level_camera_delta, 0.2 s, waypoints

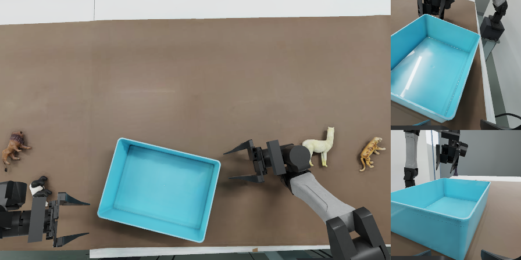R 99 806 2, -98 -2 -20, -20 -1 98, 74. L -314 721 -146, 87 50 -1, 11 -21 -97, 73. Camera 865, -1 99 14, 100 1 0

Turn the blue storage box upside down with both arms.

R500500500500500501500 L485535510524485474501
